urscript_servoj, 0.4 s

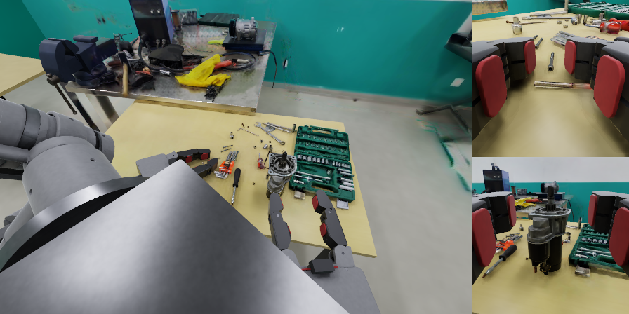R joints 114 -74 -14 101 -80 -53 -77, 430 130 202, 66 75 4, 75 -66 0, 106. L joints -36 -83 53 -104 -135 48 115, 454 540 22, 96 -18 -21, -19 -98 -5, 48. Torso joints 476. Base. Head 46 48. Camera 118 44 690, 47 48 -75, 71 -70 0
servoj([1.9842, -1.2996, -0.2421, 1.7682, -1.3933, -0.9257, -1.3510]) # right
rq_move(0) # right
servoj([-0.6233, -1.4569, 0.9260, -1.8158, -2.3572, 0.8294, 2.0080]) # left
rq_move(139) # left
set_torso([0.476])
set_base([0.000, 0.000, 0.0000])
set_head([0.7980, 0.8431])

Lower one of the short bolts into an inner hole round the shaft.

rq_move(2) # right
servoj([-0.6285, -1.4552, 0.9284, -1.8071, -2.3554, 0.8297, 2.0115]) # left
rq_move(255) # left
set_base([0.000, 0.000, 0.0001])
